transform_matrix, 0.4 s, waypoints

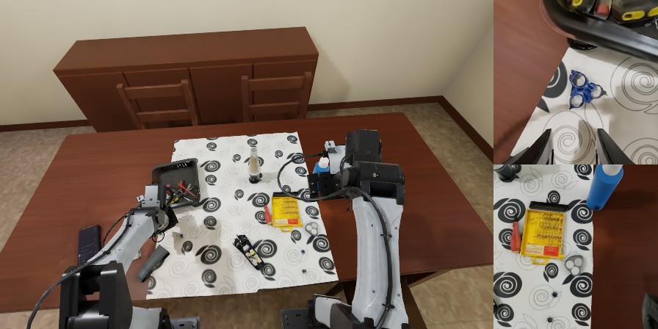R 277 -270 326, 51 0 -86, 3 -100 2, 98. L 326 257 79, 36 19 -91, 47 -88 1, 29. Camera -66 -39 876, 62 -2 -78, -7 -100 -3
right matrix: 0.858 0.031 0.513 0.277 0.038 -0.999 -0.003 -0.270 0.512 0.022 -0.859 0.326; gripper: 0.098
left matrix: 0.801 0.475 0.365 0.326 0.435 -0.880 0.190 0.257 0.411 0.006 -0.911 0.079; gripper: 0.029

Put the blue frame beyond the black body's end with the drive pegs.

left matrix: 0.674 0.675 0.300 0.342 0.609 -0.738 0.291 0.257 0.418 -0.014 -0.909 0.047
